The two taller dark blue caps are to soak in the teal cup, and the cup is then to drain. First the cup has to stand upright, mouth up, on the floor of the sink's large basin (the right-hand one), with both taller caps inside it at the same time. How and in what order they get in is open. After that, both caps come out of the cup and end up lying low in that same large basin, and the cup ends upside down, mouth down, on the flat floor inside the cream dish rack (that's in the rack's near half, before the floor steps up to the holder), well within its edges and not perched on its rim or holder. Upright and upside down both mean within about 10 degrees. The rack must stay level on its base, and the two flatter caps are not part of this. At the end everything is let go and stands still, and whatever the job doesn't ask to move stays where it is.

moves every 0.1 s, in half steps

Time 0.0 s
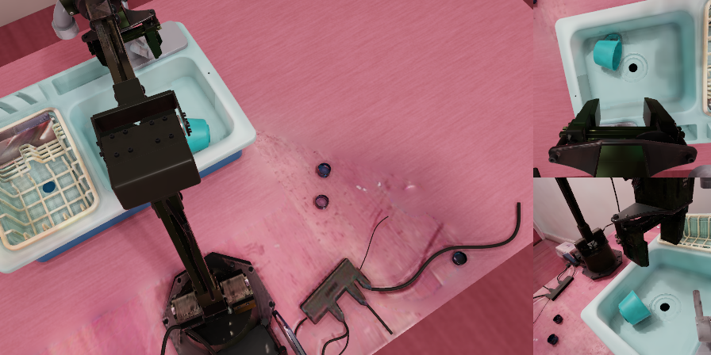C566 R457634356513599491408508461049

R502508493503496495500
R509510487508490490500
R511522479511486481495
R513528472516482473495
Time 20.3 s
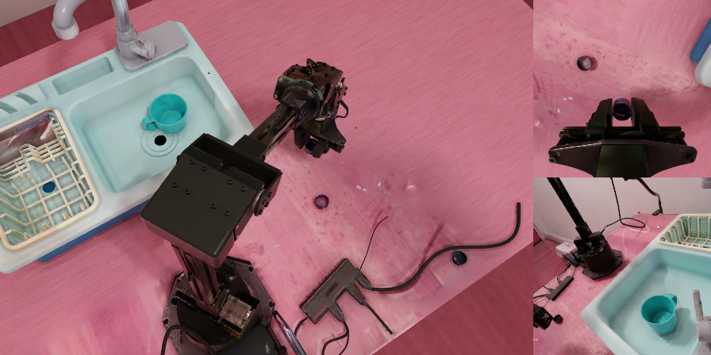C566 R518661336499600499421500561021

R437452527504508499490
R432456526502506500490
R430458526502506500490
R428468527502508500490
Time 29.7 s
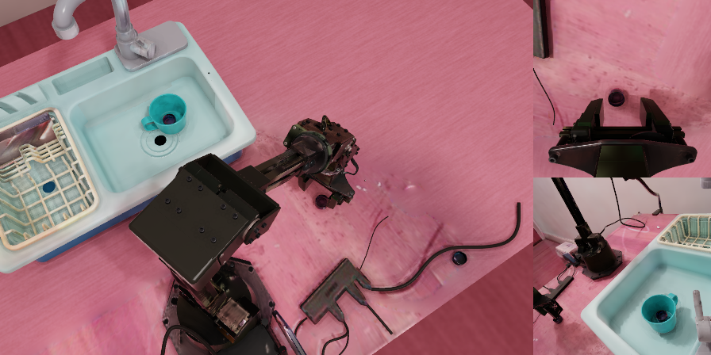C566 R523672320499600500422499562041

hold
hold
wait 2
R500506500
R500514500500498502500
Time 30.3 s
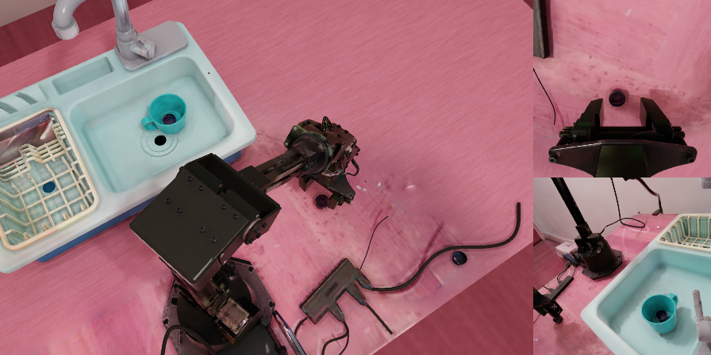C566 R523672320500600501421499562041

R500522500
R500528500
R498530499
R498528499
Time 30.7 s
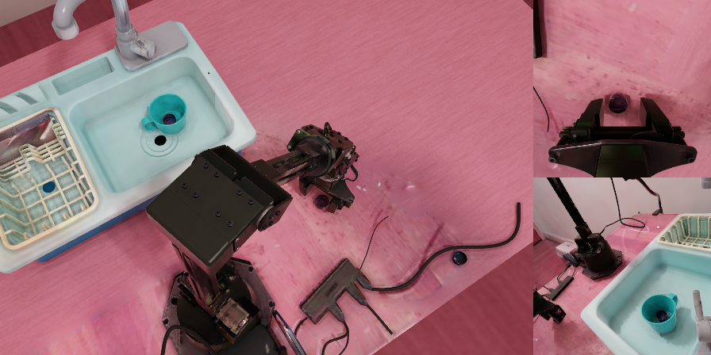C566 R524677320500600500421500561041

R500520498
R500514498
R500506498498502500468
R498502499500502500468
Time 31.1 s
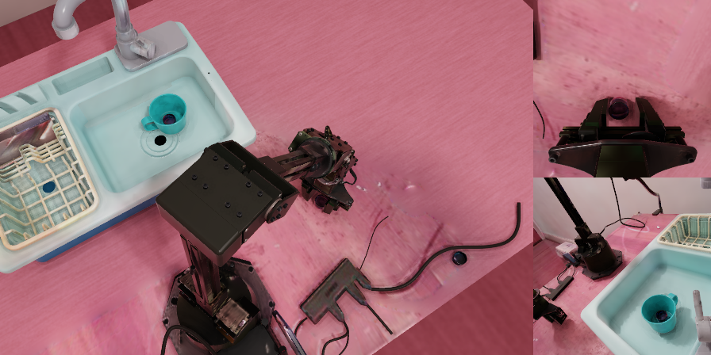C566 R524680319499600500421500561025

R498500500500500500480
R500500500500500500489
R500500500500500500489
R500500500500500500489
R506482507501500498490
R510466514505500495490
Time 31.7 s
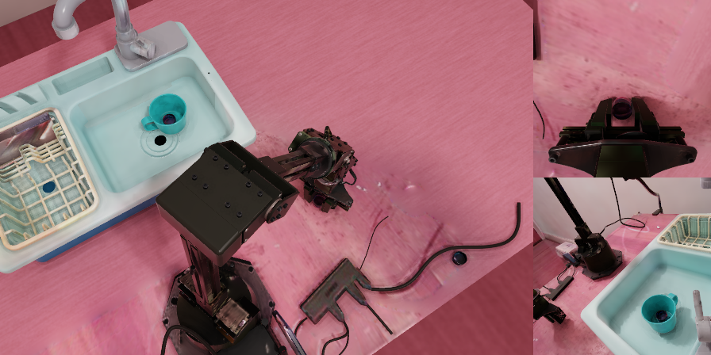C566 R523679319499600500421499561021

R507448511
R503434505
R497430511503502497490
R489432515
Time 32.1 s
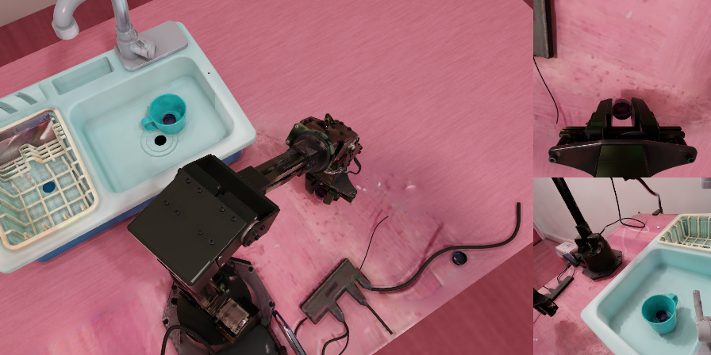C566 R523669319499600499423499563021

R473442522502504500490
R459450527502506500490
R445460535502504500490
R440464538504504499490
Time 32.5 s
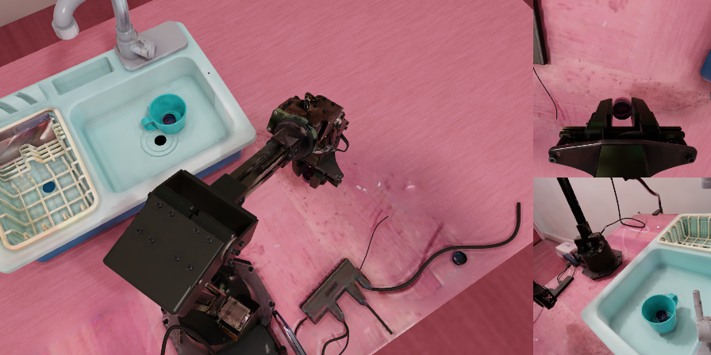C566 R517661323499600499429500570021

R438466539502502500490
R436464539502502500490
R436468539502502500490
R433470538500502500490
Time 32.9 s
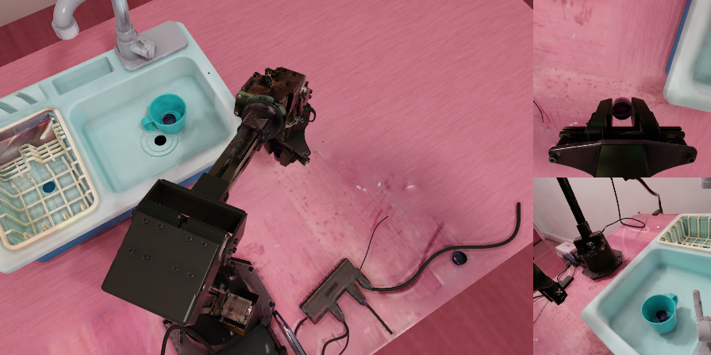C566 R506655330499600499434500575021

R431478538500502500490
R431484538500502500490
R428492535498502500490
R429494537498504500490
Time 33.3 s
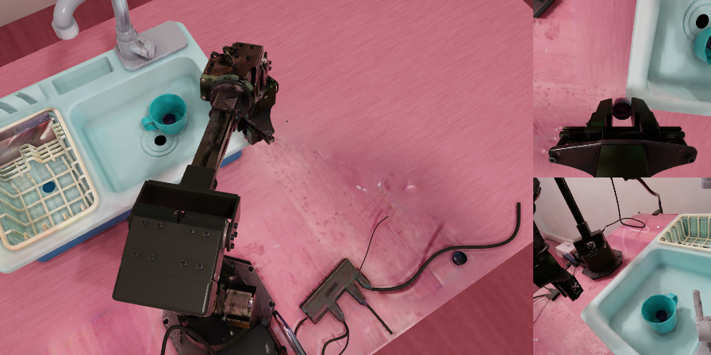C566 R494652337500600501440499580021

R427498535498504500490
R428500535498504500490
R426500534498504500490
R426500534498504499490
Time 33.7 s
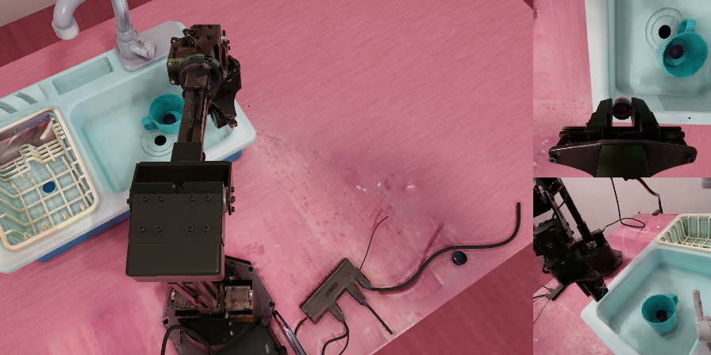C566 R482652344500600501447499585021

R426500534498504499490
R428500533498504500490
R431506530498504500490
R439510526498504500490
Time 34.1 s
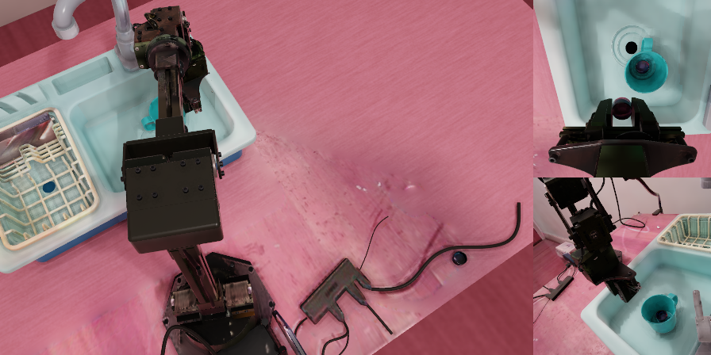C566 R471652351499600501453499588021

R451510519
R460512514500500500490
R468514510
R471514509500500500490
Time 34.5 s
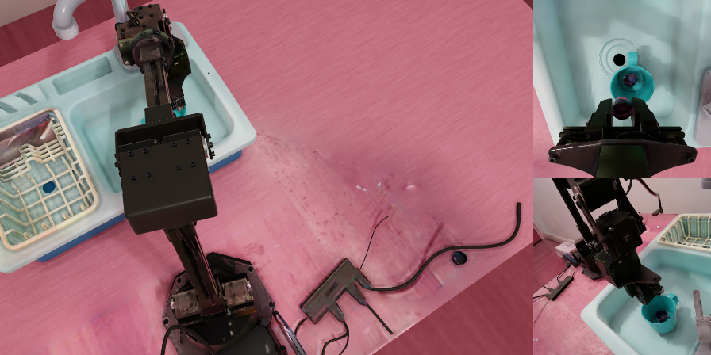C566 R465655353500600499455501589021

R476510510
R480508509
R483504506
R486506503
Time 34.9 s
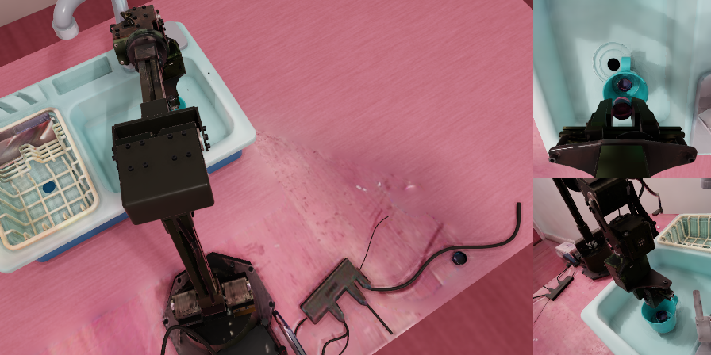C566 R463657354500600499455501590021

R488510501500500500490
R488512501
R488510501
R490506501
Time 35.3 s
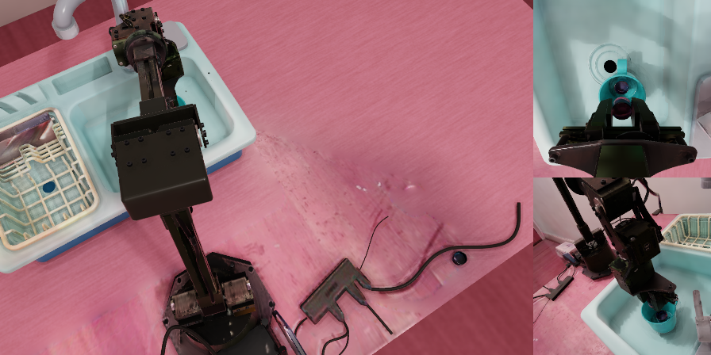C566 R462659355500600499456501590021

R492502500
R492500500
R492500500
R492500500
R494500500
hold
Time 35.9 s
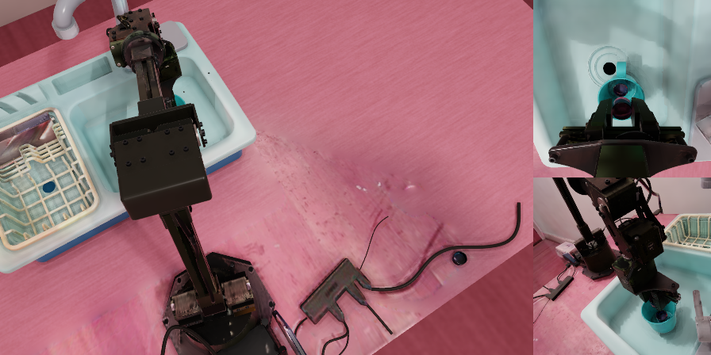C566 R461659355500600499455501590021

hold
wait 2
R501508496498502499490
R502518491
R500526492
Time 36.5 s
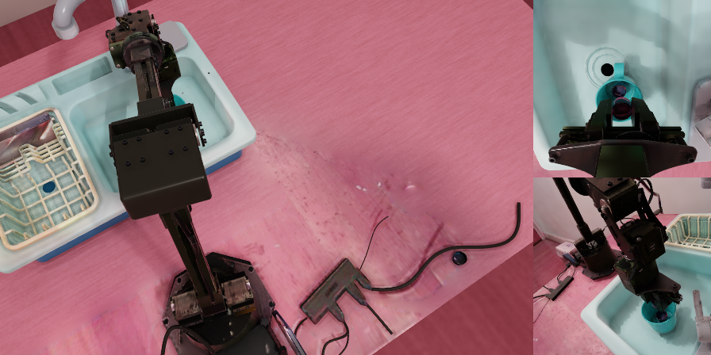C566 R461660355499600500456500590021

R500532492
R499530496
R500530494
R500522494
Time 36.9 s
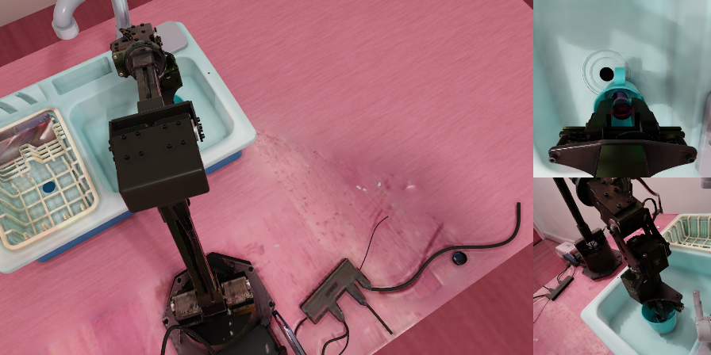C566 R461665354500600500456500590021

R501514496
R500508498498500500514
R500504498498498500507
R501504498
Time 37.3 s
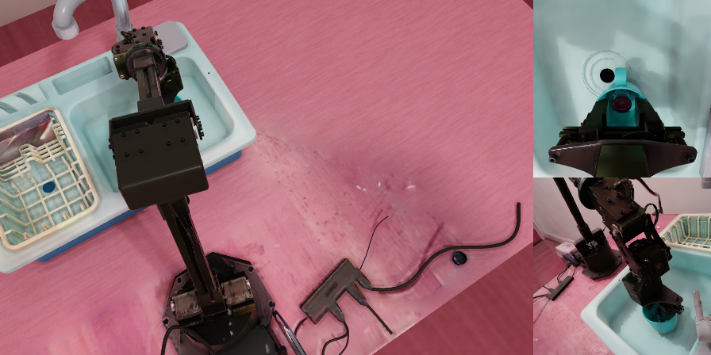C566 R461666354500600499456500590028

R501502498
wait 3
R501482504502500500500
R499460511504500501500
R496452507507500494500
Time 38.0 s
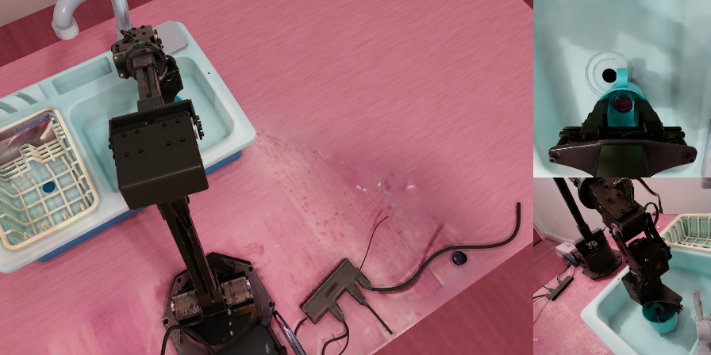C566 R461665354501600498457502590027

R495452503509500487500
R491462490513498478500
R486478479515498469500
R478484479516498465500
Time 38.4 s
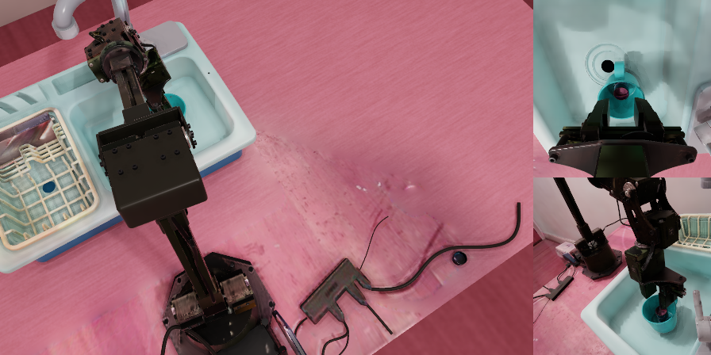C566 R459659354518598508458500591027

R473486482518496464500
R471496485518496464505
R468506481516496465505
R466514482515496463506
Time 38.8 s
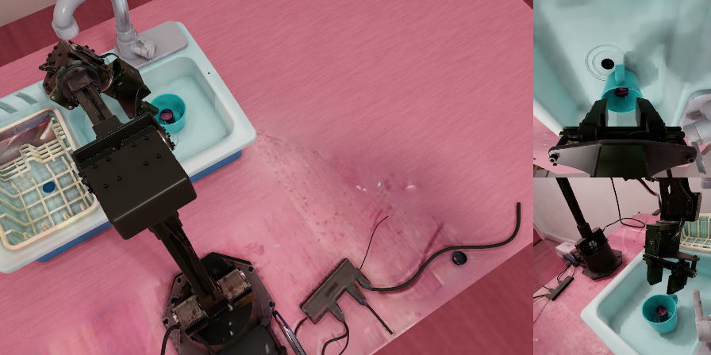C566 R455657351540589521459497591032

R466518482516496465500
R478516485509496477500
R485516489506496482500
R492514494508500482500
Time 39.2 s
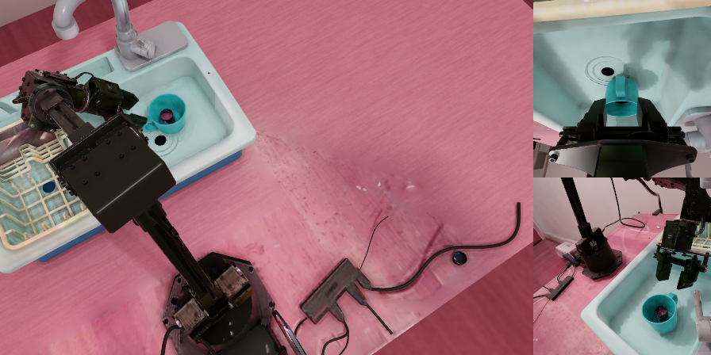C566 R451660349553580528457497590034

R492518494506500484500
R492516494507498486500
R497510495505498488500
R497510497503500489500
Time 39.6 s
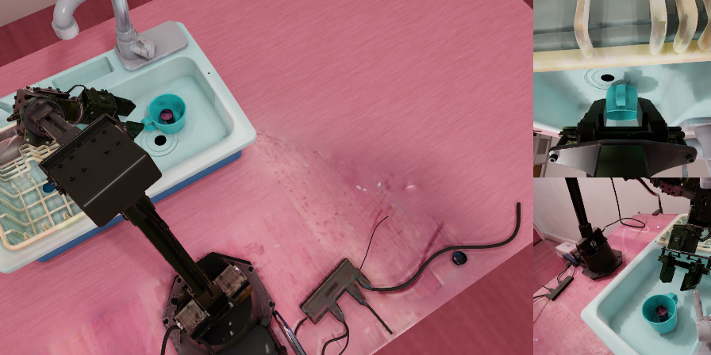C566 R449663348559574532456497590034

R498512499504500491500
R498514499504500491500
R500506498502500493500
hold
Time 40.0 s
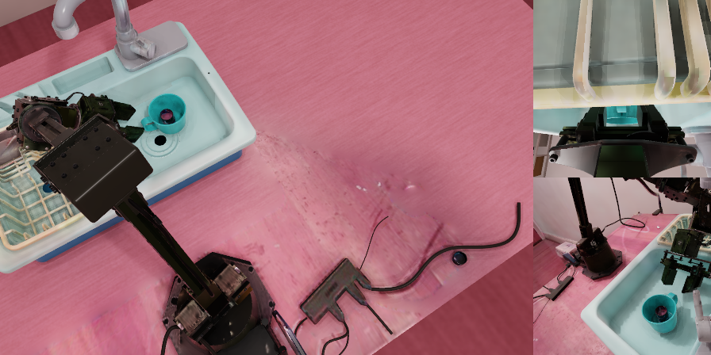C566 R449666348562571533456497590034

hold
hold
hold
hold
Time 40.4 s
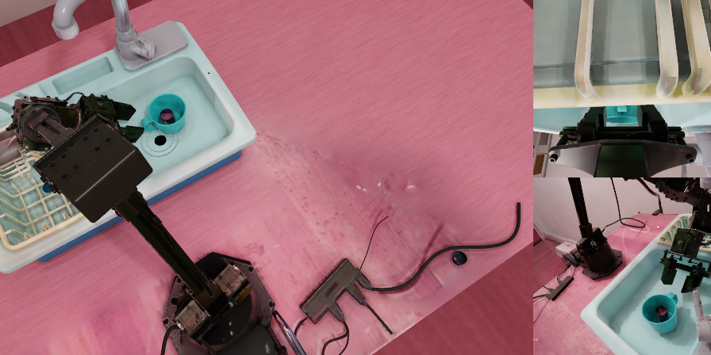C566 R449665348563571533456497590034

hold
R505508505
R511516510500500502500
R515524509500498502500
